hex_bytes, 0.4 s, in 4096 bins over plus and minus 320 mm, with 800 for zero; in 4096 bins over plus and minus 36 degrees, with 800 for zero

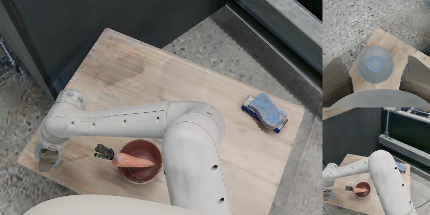R -364 1182 411, -44 90 -4, -9 0 100, 97. Camera 1272, 0 90 43, 100 0 0

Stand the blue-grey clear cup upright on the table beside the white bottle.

7EB80382C8008008003BD
